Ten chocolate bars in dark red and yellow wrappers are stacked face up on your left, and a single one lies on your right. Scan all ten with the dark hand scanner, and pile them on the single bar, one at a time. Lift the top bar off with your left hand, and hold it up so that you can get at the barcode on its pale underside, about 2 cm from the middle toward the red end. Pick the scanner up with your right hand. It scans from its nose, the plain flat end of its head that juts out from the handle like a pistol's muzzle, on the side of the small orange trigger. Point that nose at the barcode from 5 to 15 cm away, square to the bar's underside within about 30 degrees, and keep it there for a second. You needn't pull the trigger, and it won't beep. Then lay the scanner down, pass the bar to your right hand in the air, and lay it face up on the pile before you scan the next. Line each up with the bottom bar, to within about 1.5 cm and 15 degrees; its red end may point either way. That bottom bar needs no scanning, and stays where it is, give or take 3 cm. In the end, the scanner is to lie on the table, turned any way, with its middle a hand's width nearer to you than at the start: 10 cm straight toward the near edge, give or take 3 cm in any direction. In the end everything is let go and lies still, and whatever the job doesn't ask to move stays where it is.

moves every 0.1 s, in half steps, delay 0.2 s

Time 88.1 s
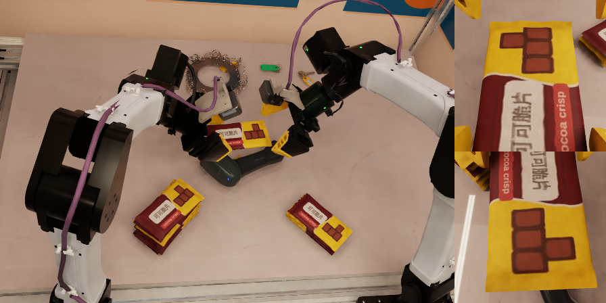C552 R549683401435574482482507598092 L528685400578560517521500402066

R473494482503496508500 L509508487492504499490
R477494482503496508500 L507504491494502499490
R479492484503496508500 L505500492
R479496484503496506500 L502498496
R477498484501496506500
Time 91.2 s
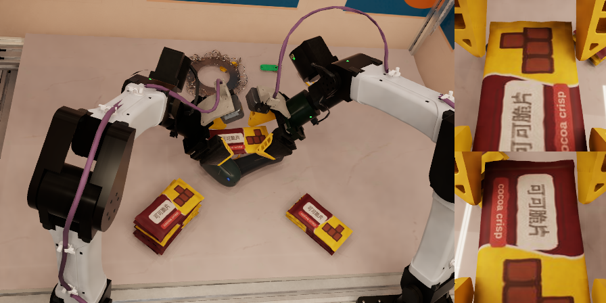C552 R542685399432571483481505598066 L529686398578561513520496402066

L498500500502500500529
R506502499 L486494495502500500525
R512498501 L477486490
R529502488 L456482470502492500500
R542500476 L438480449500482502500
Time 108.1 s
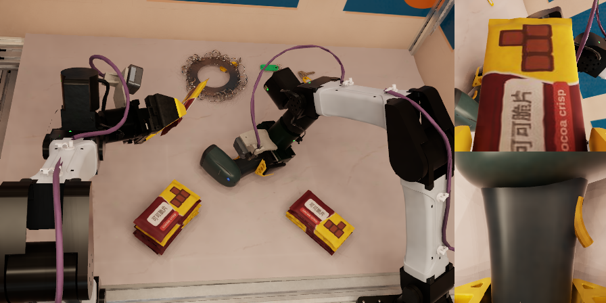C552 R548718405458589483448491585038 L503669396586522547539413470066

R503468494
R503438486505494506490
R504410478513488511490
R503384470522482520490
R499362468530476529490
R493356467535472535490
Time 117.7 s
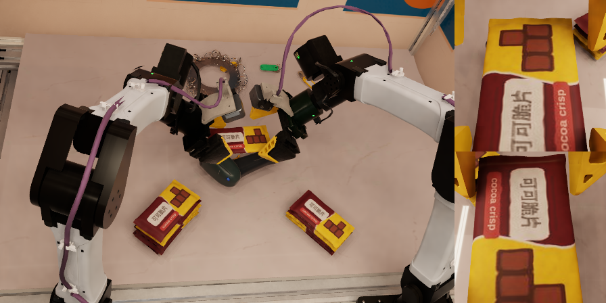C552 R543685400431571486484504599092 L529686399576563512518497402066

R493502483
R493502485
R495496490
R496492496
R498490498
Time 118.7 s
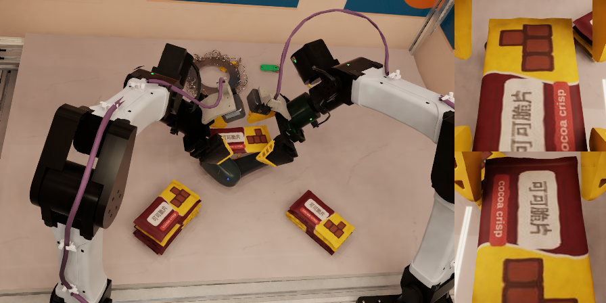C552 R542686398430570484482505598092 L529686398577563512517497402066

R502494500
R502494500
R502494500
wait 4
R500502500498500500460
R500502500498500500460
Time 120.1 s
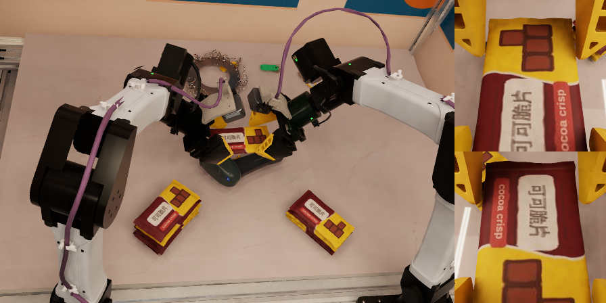C552 R542685398430570484482504598066 L529686398577563511517497402066

L496500500502500500529
R506502499 L484494497500500500524
R512502499 L473488490
R529506484 L452486470500490500500
R545508472 L434484452502480502500
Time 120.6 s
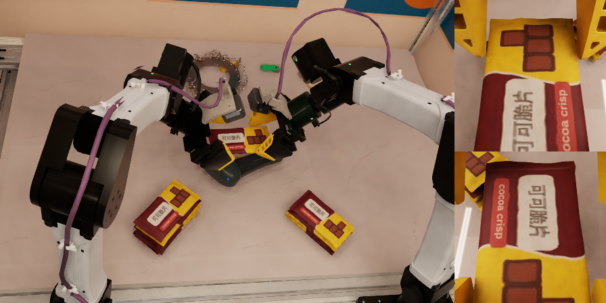C552 R542685398430570484482505598066 L529686398577563511517496402093

R542506474 L440484451502482502500
R543500464506506501490 L444486449504476502500
R546502452508514503490 L442502449502468504500
R549508446506518503490 L439520443497464506500
R546504456510528503490 L436518446501460506500
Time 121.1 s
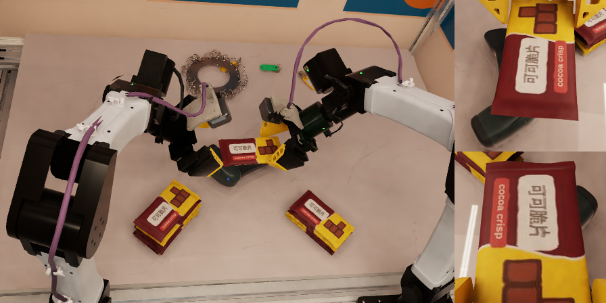C552 R549687392431570483484508598066 L522683390577562517525496403093

R543506466512536501490 L438518453503456506500
R541514471510540499490 L440522455501456508500
R541516471512544497490 L440528455501456508500
R539518471512546497490 L438532454501454508500
R537518471512544497490 L438538454501454508500
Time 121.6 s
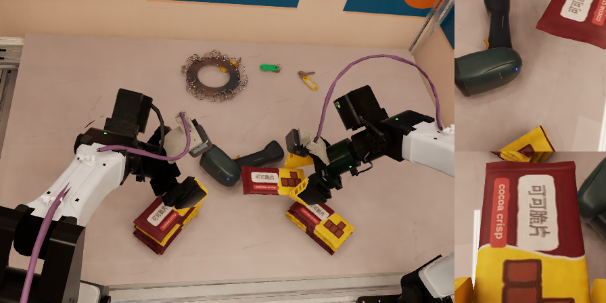C552 R560689376428569493499510600066 L513685376571563531544495410093

R537516471512546497490 L440542455501454508500
R536518473512550497490 L440548455499452508500
R536520475510548497490 L441554459497454508500
R536520481508548497490 L452552470497458508500
R533520491508548497490 L460550480493464509500
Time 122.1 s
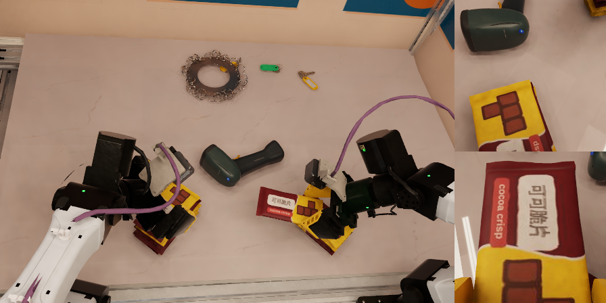C552 R568693362429570509520508598066 L504690365562563547562497422093

R533522493506544497490 L467548487493470509500
R532524497506540495490 L469546491493474509500
R532522505505538492490 L471540491495478508500
R525518512507532493490 L474532494497482508500
R523518516507530493490 L478528496497486508500
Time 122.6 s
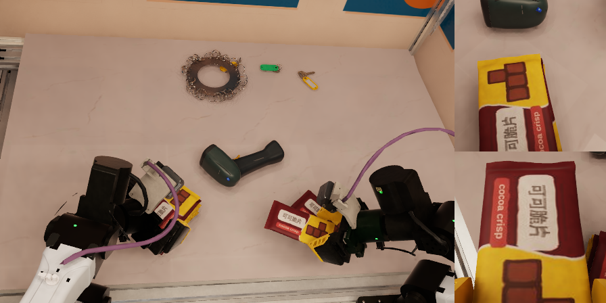C552 R572695354431569521536507593066 L501694361554563556573498432093

R521518518508528495490 L482526496497488508500
R519518516508528495490 L482526496497490508500
R519516516508528497490 L482526496497490508500
R519514518510528497490 L482526498499492508500
R516512521510526497490 L484520499499492506500
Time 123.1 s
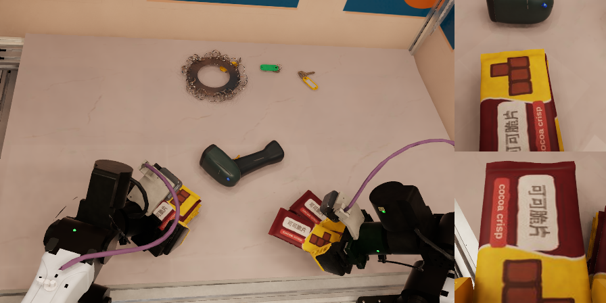C552 R574698351434571526543507590066 L500695361552564557575498434093

R514508523510522497490 L490510501500496504500
R512504527512520497490 L494502501
R510502529512518497490
R508502527512514499490
R506500527512514499490
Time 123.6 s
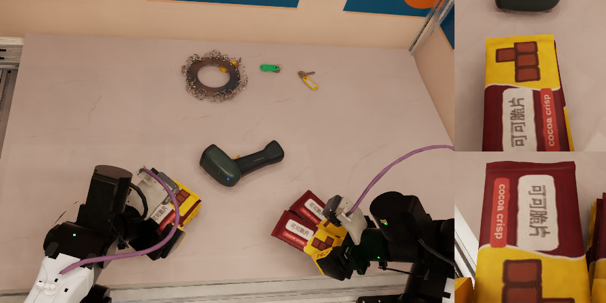C552 R575699350436571530549507587066 L498698361548566558577499437093

R506500525512512499490
R504496524512512499490
R500494520510508501490
R497492516508506503490
R495492510506502504490
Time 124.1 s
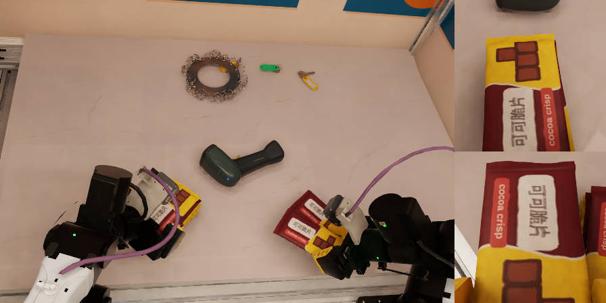C552 R577700351439572534553504585066 L498698361548566558577499437093

R496494506
R496496502
R498496502
hold
hold
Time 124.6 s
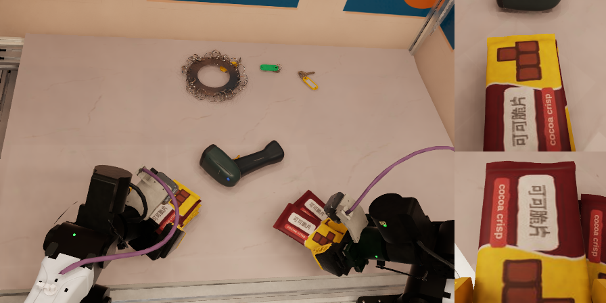C552 R576699353439570537554503584066 L498698361548566558578499437093

hold
R513502513500504500490 L502506502500498500500
R526504528500510500490 L502510504500496500500
R535510537500512500490 L502516504500494500500
R533514533498508498490 L499518508502492500500
R528520526498504500490 L501514512504490498500
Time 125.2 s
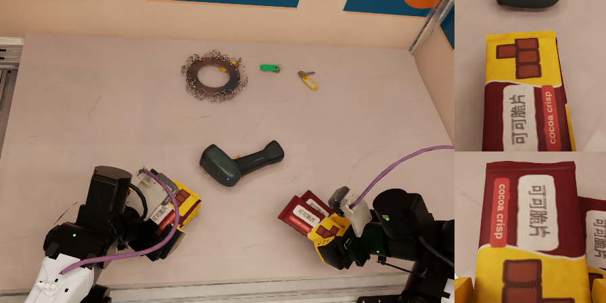C552 R579699358442569543561501579066 L497699360548566558578499437093

R524522524498500500490 L501512516506488499500
R517530517500500502490 L502508518506488497500
R509532513500500504490 L502506520506486497500
R496530502500496504490 L500506520506488497500
R490522499499492506490 L500508518506490497500
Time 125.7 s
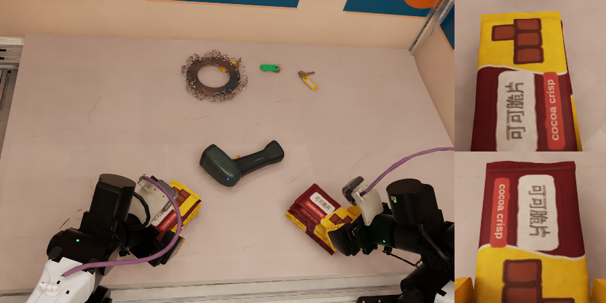C552 R588704366450570551571500570066 L497704360545568558580499439093

R488508499501492506490 L501504516506492497500
R488502497500492504490 L501498514506494497500
R489502493498492502490 L503492514506496499500
R491502493498492502490 L503494512504496498500
R491502493496494502490 L503494512504496498500
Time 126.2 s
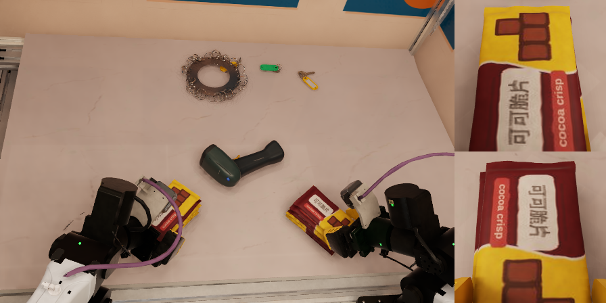C552 R588707367449568552571500570066 L497706361544567560581499441093

R493502491496494502490 L503492512504496498500
R493504491496494502490 L501492510504496498500
R495502494 L501494506504498498495
R496502496 L500496504502498498495
R498502498 L500498500
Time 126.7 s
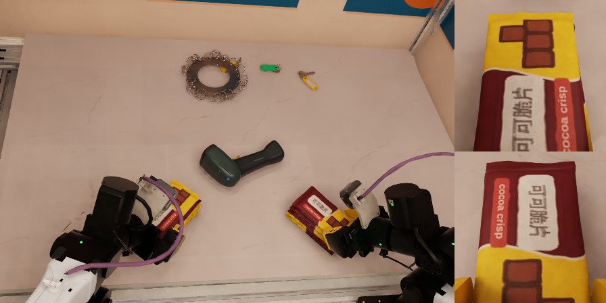C552 R588707366448568551570500571066 L497706362543566561582500442092

L500500500
hold
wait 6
L500500498500500500491
L500500498500500500491
L500500498500500500495
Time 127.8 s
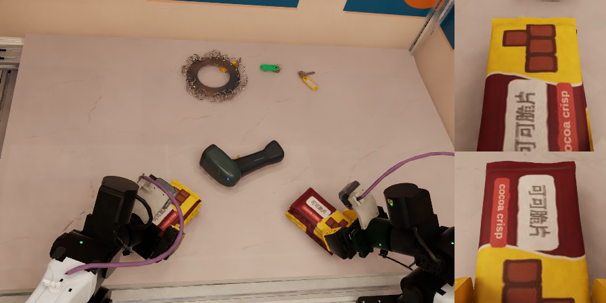C552 R587708366447569550569501572066 L497705362543566562582500443087

hold
hold
hold
R500500500500500500528 L500502500498500500460
R500500500500500500528 L500502500498500500460
R500500500500500500524 L500504498498500500460
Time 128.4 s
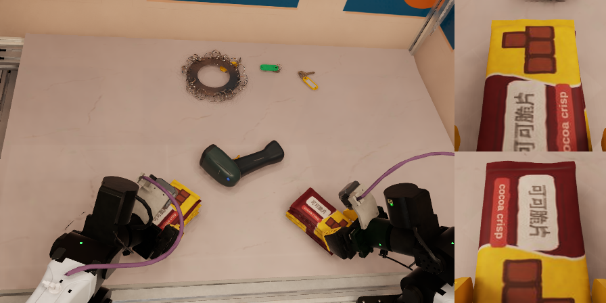C552 R587708366447569550569501572067 L497705362543565562582500443073

L500504498498500500460
L500502498498500500460
L500502500
R500490500 L500502500
R500480500
R496460504 L500488502
R491442509 L499472506
R480448522498490496500 L501452516495500492490
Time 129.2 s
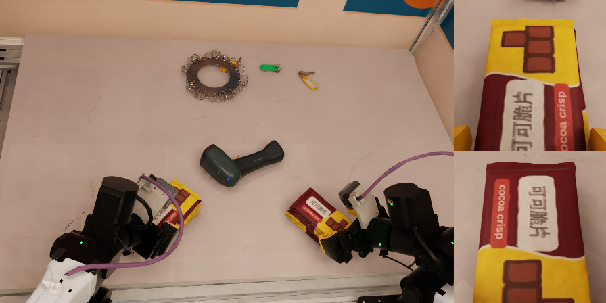C552 R587707366447568550569501572092 L497705362543565562582500443065

R471466530497482492500 L504434524492500481490
R463484535497466486500 L509422535491500469490
R454478544505456488500 L515418537489502459490
R445466554511448493478 L521420538488504453490
R441460555514442495478 L523420538486506449490
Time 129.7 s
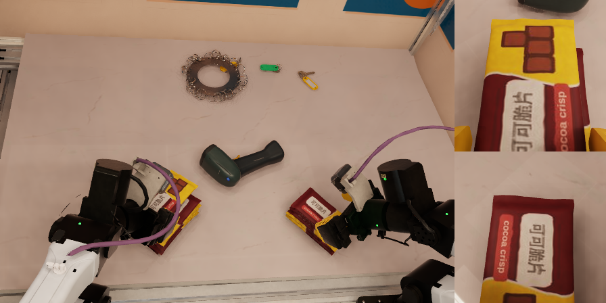C552 R583702371447574541562500578092 L496699366545567559584490447065

R441466551515440493489 L527416540489508447490
R442468549513438493500 L526414542491506447490
R444476545511438493500 L526412544491506445490
R450482542507440491500 L524408548493506445490
R457490532503442486500 L521404556495504445490
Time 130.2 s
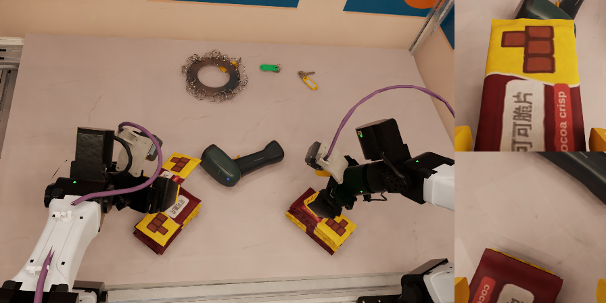C552 R573699383442578525533494594071 L498692373561561551579459454065

R460496525499442484500 L519406556497504446490
R462502521496442482500 L519408556496504448490
R465506515494440481500 L517408556494504447490
R467510511490440479500 L515408559494502447490
R467510505490442479500 L511410557494502447490
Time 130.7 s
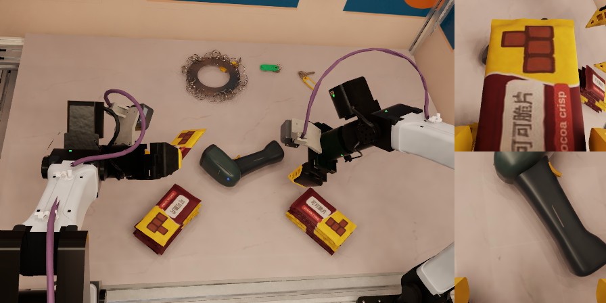C552 R563696396442581512499485599071 L501683383575547546565433464065

R481512486487456485500 L509422541499504460490
R486514477485460485500 L507428537505504468490
R490514473483464485500 L505434533506504474490
R485512483483466485500 L503440534508504477490
R490514479483472487500 L503446530508506481490
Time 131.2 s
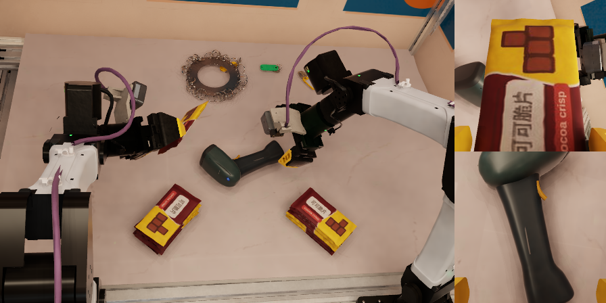C552 R556696405448585500470482594071 L503676391583533545548416474065

R498516472481476486500 L502450520511506487490
R503518470481482486500 L501452514513506491490
R500520472481484488500 L499456510514506495490
R500520472483486488500 L499460508514506495490
R500520474483486488500 L499462508514506497490
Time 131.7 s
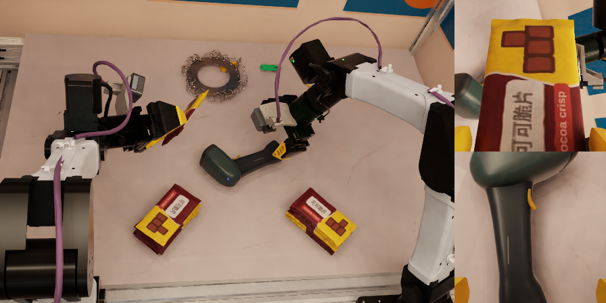C552 R552697409452587493456483588071 L503674394585527545541412477065

R502518474483488488500 L499464506514506497490
R504514472483492488500 L497470506512504497490
R509514467483494488500 L498482504508502499490
R511512465483496488500 L498492500
R511512465483498490500
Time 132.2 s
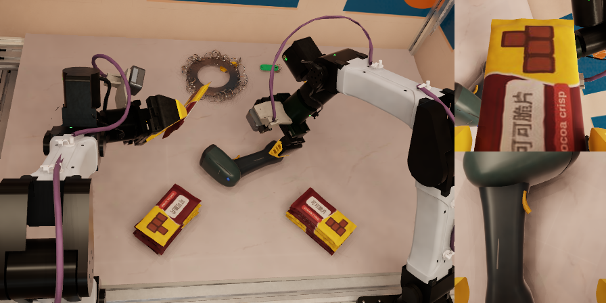C552 R550699410454588491451483585071 L504670395586524545539412471065

R511512467483498490500
R513512469483498490500
R511510471485498491500
R510508475487500493500
R508504481490500495500
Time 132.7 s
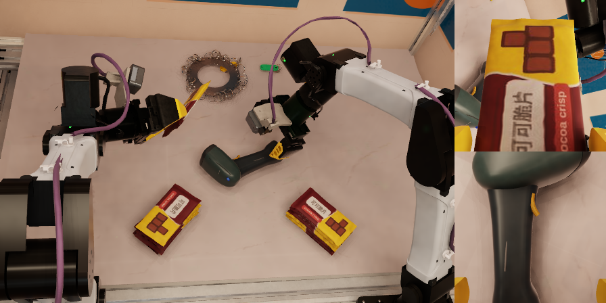C552 R550699408455589488449486585071 L503669395587523544538413470065

R507502489494500497500
R503502494
hold
hold
hold
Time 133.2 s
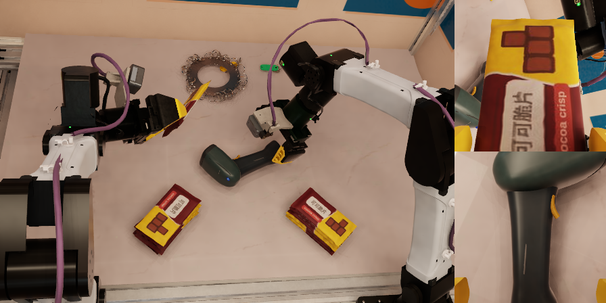C552 R552700406458589483449492585071 L503669395587523544538413470065

R494520501
R490538501
R484560499
R482576498
R480578502
R479574508
R481556512506504504500
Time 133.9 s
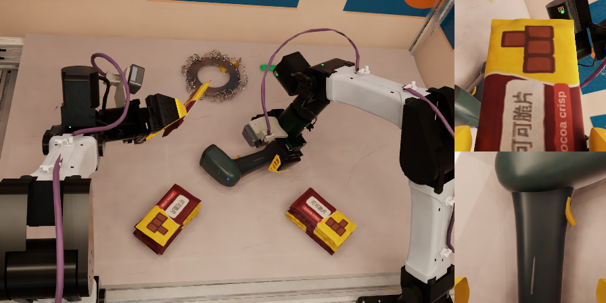C552 R551708404459589480447495585071 L503669395587523544538413470065

R483544513506504504500
R487526511506504504500
R491516509506504503500
R496512506504504502494
R496510504502504502494
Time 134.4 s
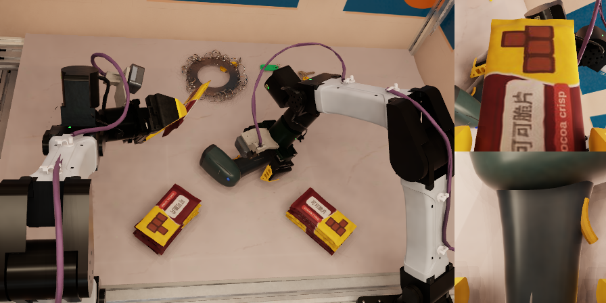C552 R548716404459589481447494585071 L503669395587523545538413470065

R498512502
R498512502
R500508502
R498504502
R498502502502500500494
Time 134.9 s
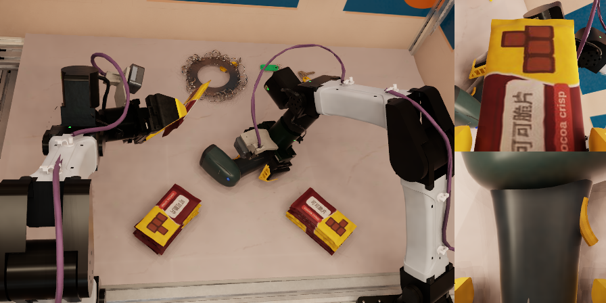C552 R548717405458589482448493585066 L503669395587523545539413470065

R500502500502500500494
hold
hold
hold
hold
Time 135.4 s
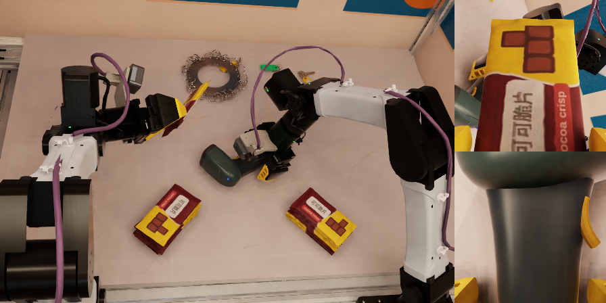C552 R548718405457589483449492586060 L503669395586523545539413470065

R500496502500500498494
R500496502500500500494
R500496502
R500496502
R500496502
R500496502
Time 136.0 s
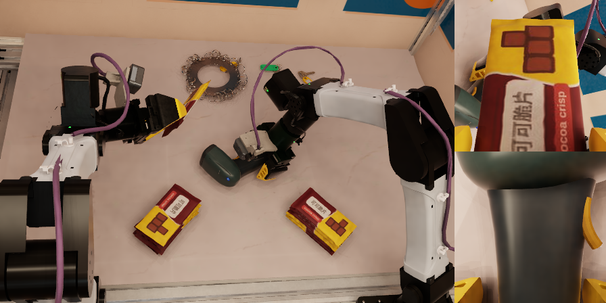C552 R548718405458589483449492586055 L503669395586523545539413470065

R500496502500500500460
R500496502500500500460
R500498500500500498463
R500496500500500500463
R500498500500500500463
R500482498
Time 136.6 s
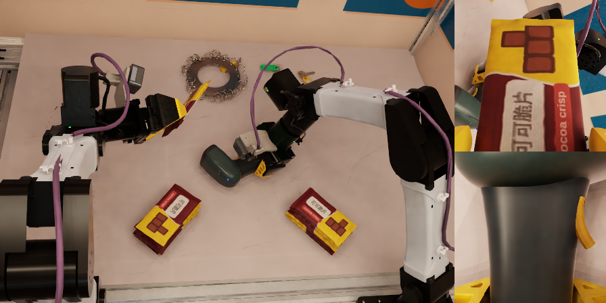C552 R548718405457589483449492586038 L503669395586523545539413470065

R502466496
R503438488508494505490
R502412482515488513490
R500386472524480522490
R501370464530474529490
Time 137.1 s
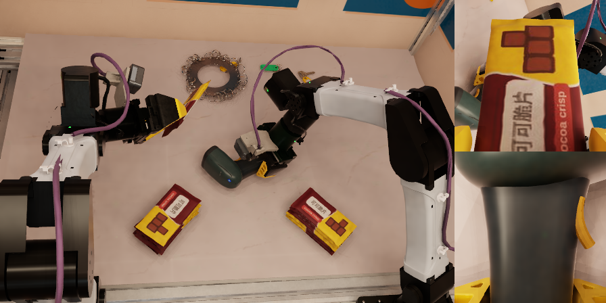C552 R549717404459589482449494586038 L503669395586523545539413470065

R502374454531470533490
R500386448529466533490
R496406448525468532490
R492416453523470532490
R489438465516478527490
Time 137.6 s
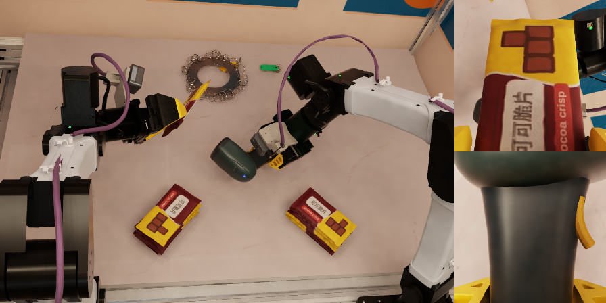C552 R551699399452587491440475576038 L503669395586523545539413470065

R488454477510484521490
R485466485506488519490
R487472487507490517490
R487472487505492516490
R487472487505492516490
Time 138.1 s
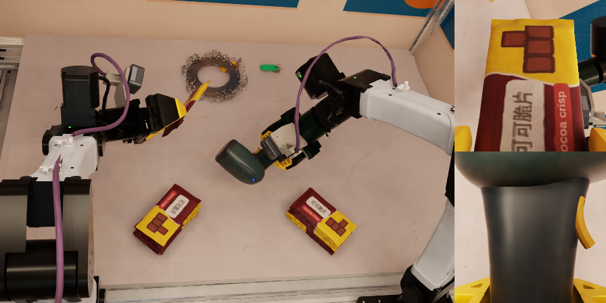C552 R552693395447585491436467569038 L503669395586523545539413470065

R487472493507494515490
R488474499507496513490
R492484503505498508490
R494496503
R498504504
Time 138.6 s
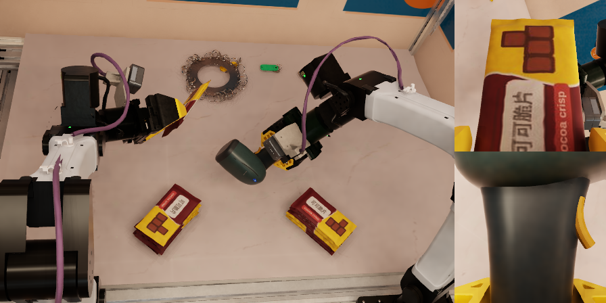C552 R551690393443581491436462567038 L503669395586523545539413470065

R500504502
R502504502
R502504500
R502504500
R502504500
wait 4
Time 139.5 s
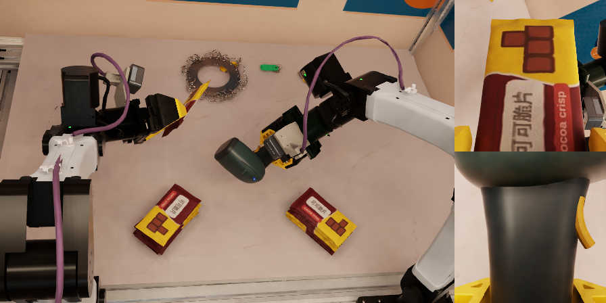C552 R550689393441580491436461566038 L503669395586523545539413470066

hold
hold
hold
hold
hold
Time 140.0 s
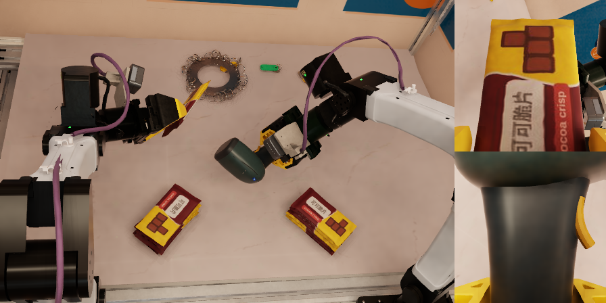C552 R550689393441580491436461566038 L503669395586523545539413470066

hold
hold
hold
R499516510495506494490
R498530518489510489490
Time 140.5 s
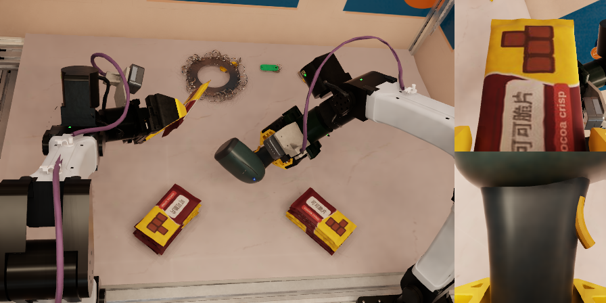C552 R550689393441580491436461566038 L503669395586523545539413470066

R497554532483516483490
R496574546482520480490
R499558540485516483490
R501558540487518483490
R498558550487518485490
R498546544491516487490
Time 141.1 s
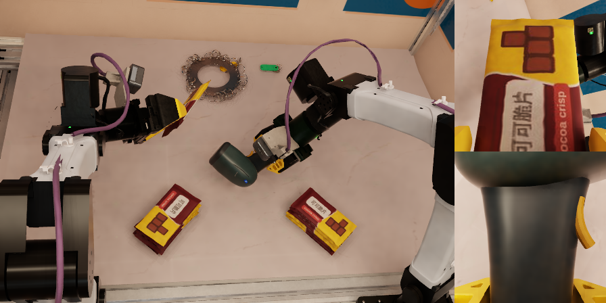C552 R549700396447584487438473573038 L503669395586523545539413470066

R500562542489518485490
R505570541487520483490
R503554540491516487490
R505554539489518485490
R507548533487520483490
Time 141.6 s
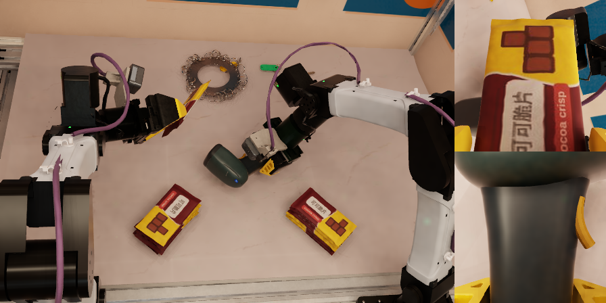C552 R548710401453587484441483579038 L503669395586523545539413470066

R508540529489518485490
R510540521491514487490
R513530513495510492490 L508510499505506506490
R513520513497508494490 L516518499513512511490
R513516511497506494490 L524528498520520520490
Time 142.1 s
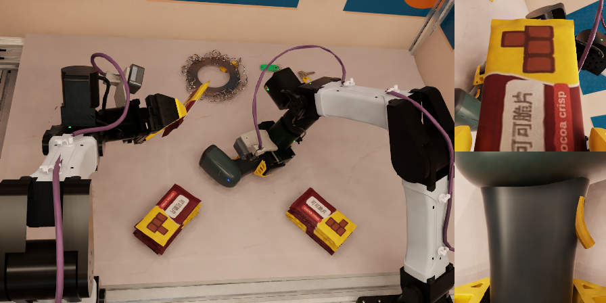C552 R547717404456588483446490584038 L503669395586523545539413470066

R513516511497506494490 L528538498526526526490
R513518509497506494533 L534548497525530530490
R513516509497506494533 L535554495527532530490
R513504509497504494529 L537556493527532532490
R513494507497502494500 L537556493527532532490
